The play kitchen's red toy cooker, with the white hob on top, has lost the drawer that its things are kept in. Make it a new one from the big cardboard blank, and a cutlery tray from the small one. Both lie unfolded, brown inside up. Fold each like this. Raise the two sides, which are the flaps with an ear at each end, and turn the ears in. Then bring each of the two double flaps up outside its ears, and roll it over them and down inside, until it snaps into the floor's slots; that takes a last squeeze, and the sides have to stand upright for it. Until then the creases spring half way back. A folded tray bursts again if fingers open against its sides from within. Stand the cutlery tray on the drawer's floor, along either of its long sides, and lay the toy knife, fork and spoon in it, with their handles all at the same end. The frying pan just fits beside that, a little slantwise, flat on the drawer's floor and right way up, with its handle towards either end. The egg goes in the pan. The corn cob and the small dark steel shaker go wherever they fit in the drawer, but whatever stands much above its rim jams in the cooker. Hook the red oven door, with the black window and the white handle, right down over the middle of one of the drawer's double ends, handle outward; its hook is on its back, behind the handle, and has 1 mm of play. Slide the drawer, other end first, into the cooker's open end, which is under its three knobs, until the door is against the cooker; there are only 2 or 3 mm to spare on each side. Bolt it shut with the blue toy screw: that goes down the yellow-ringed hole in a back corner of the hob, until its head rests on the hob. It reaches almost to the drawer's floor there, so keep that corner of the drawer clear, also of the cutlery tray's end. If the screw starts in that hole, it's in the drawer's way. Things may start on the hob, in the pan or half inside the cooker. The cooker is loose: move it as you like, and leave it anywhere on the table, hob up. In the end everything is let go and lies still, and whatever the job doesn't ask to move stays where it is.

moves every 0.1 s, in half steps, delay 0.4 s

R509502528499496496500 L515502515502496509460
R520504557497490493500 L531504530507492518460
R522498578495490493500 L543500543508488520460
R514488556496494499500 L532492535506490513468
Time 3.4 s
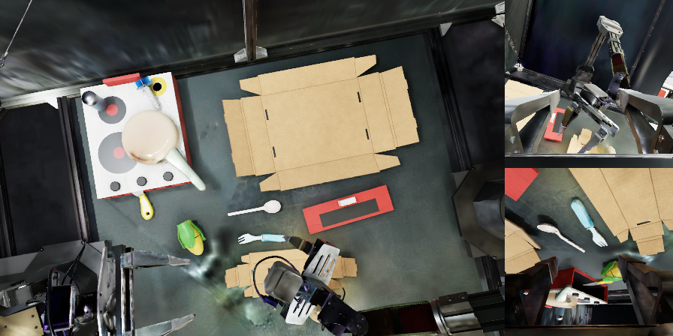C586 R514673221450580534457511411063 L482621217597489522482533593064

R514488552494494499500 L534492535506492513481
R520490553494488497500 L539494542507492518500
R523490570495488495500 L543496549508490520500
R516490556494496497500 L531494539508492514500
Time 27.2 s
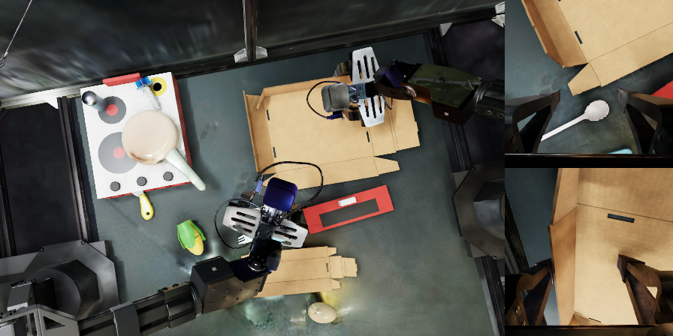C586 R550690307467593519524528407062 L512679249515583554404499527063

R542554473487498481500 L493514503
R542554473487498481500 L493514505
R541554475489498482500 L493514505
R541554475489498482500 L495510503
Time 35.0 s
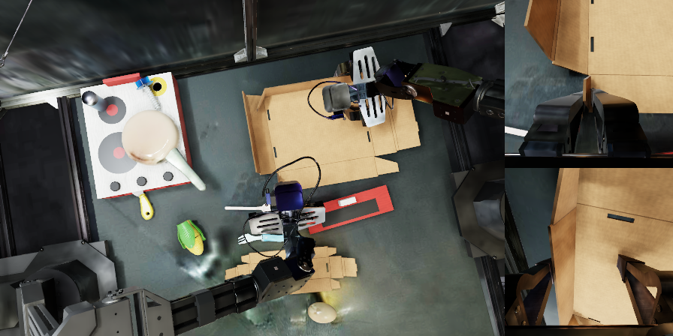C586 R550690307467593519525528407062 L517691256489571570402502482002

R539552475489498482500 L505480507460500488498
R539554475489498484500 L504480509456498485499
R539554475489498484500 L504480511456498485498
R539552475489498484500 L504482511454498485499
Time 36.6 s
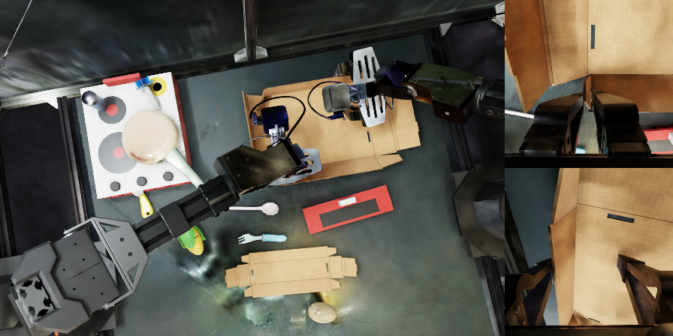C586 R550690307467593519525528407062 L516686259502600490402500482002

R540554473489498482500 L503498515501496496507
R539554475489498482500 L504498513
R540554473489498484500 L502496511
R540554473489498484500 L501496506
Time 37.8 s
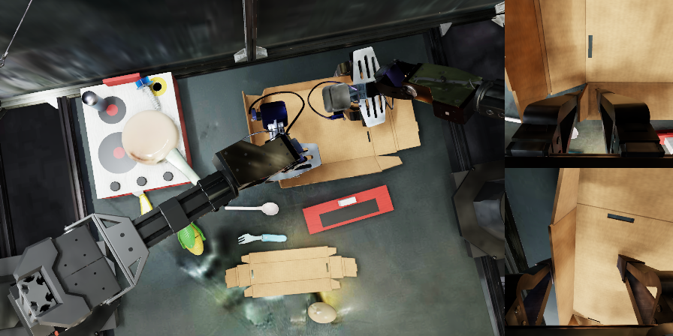C586 R550690307467593519525528407062 L517687261503600497402503482015

R539552475489498484500 L494486466535520497518
R539552475489498484500 L494492470529518497514
R539552475489500484500 L489496482524514501507
R539552475489500484500 L487498483524514501500
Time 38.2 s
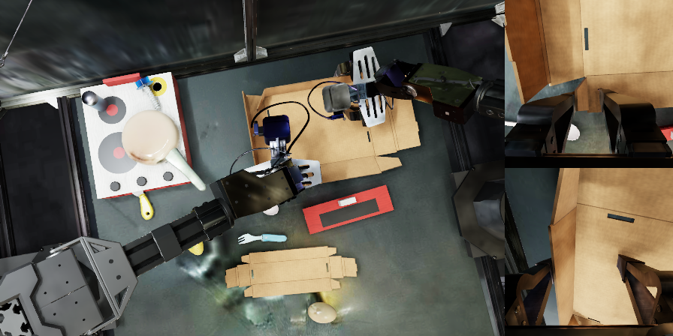C586 R550690307467593519525528407062 L517686258505599514401507488022

R539552475489498482500 L487502483524516505515
R539552475489498482500 L490502480521518506515
R539554475489498482500 L489504482521518506508
R539554475489500484500 L487506483523518507500
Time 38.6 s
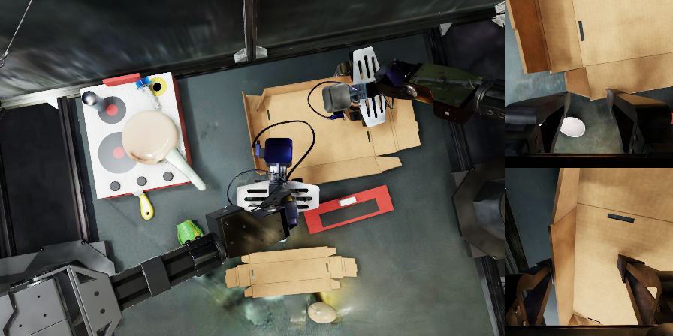C586 R550690307467593519525528407062 L517685255509595530400510499037

R540554473489500484500 L487510485523520508513
R539552475489498484500 L487514485523522508513
R539552475489498484500 L487514485521520508507
R539552475489498484500 L487514485519520508500
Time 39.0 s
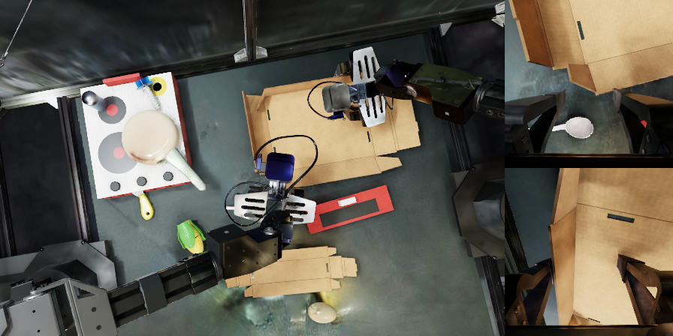C586 R550690307468593519525528407062 L515686253510590542401507509051

R539552475489500484500 L488510488515516509500
R539552475489498484500 L489514492507510505500
R539552475489498484500 L491516496504504503500
R539552475489498484500 L488520498
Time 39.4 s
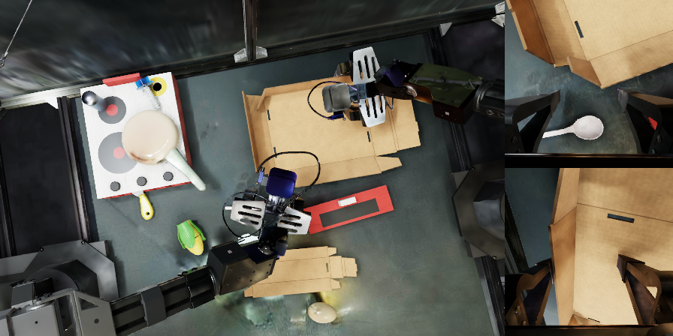C586 R550690307467593519525528407062 L514688251512585552402501520063

R539552475489500484500 L486522499
R539552475489500484500 L486520497
R539552475489500484500 L489516496
R539552475489498482500 L489514496
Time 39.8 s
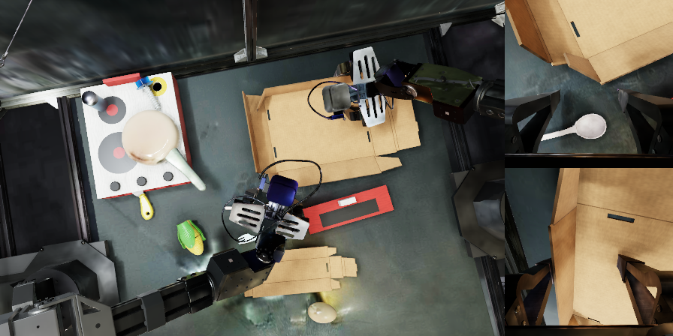C586 R550690307467593519525528407062 L514689251514582555403500525063

R539552475489498482500 L486514497
R539554475489498482500 L489514496
R539554475489500484500 L487514495
R540554473489500484500 L490510498
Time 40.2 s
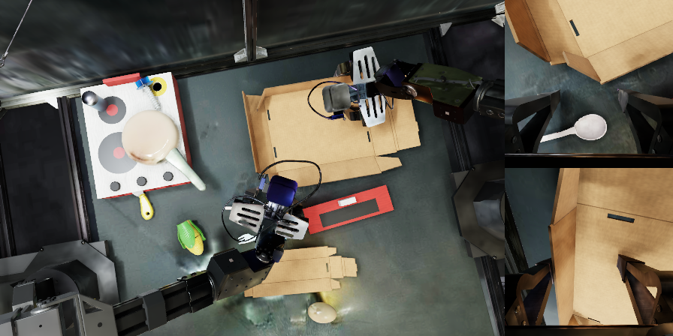C586 R550690307467593519525528407062 L514690251514582555403500525063

R539552475489500484500 L494504497
R539552475489498484500 L496504497
R539552475489498484500
R539552475489500484500
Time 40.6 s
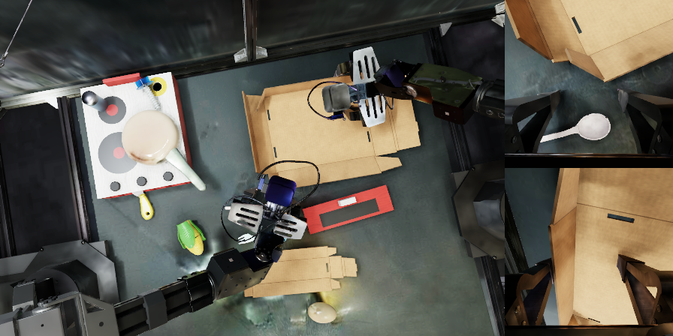C586 R550690307468593519525528407062 L513691251513582555403498525063

R537552475489498484500
R539552475489498484500
R539554475489500484500 L495500515500502500500
R539552475489500484500 L490502531500504500500
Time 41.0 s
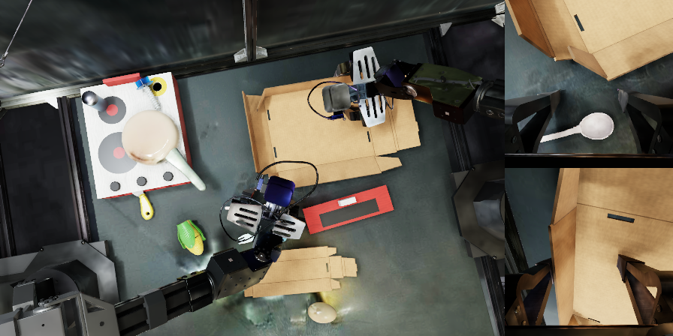C586 R550690307467593519525528407062 L512692251512582555403498525063

R539552475489500484500 L488494542
R539552475489498484500 L486484550
R539552475489498484500 L488478553
R539552475489498484500 L489472555
R539552475489500484500 L495472560501494496500
R539552475489500482500 L498470565501490496500
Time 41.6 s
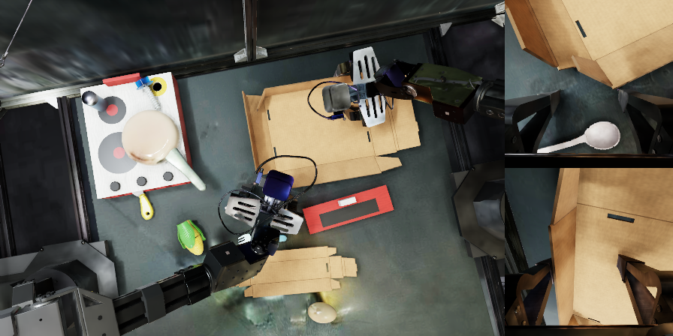C586 R550690307467593519525528407062 L512692254514583555404497528063

R539552475489500484500 L510468563501490496500
R537552475489498484500 L521472551501492496500
R537552475489498484500 L534476533504496503500
R537552475489498484500 L542476524504496509500
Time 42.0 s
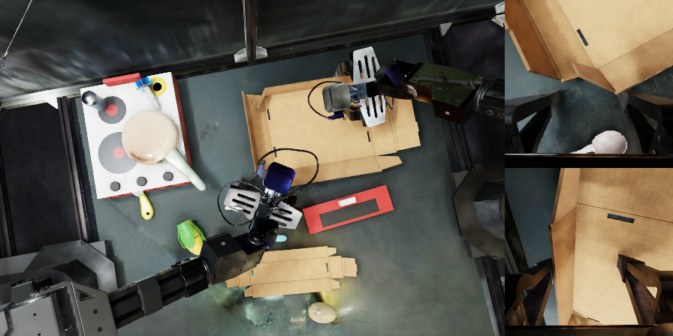C586 R550690307467593519525528407062 L511691257514583554405496531064

R537552475489498484500 L545478521505498515500
R537552475489498484500 L548478517504498519500
R537552475489498484500 L534474515505508525500
R537552475489498484500 L522468514505518527500
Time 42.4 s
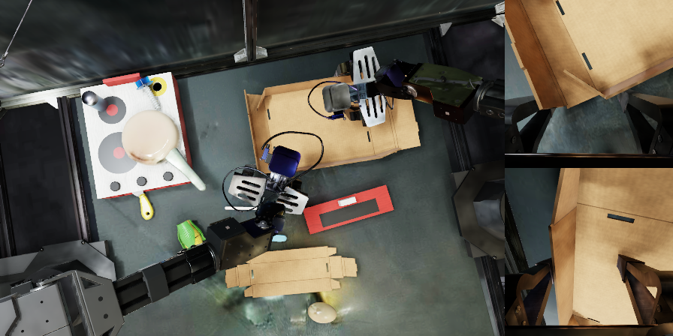C586 R550690307468593519525528407062 L513688264509583554404493528064

R537552475489498484500 L511464514504522521494
R537552475489500484500 L510464514501522515494
R539552475489498484500 L508464514502520511493
R537552475489498484500 L507462516502520509495
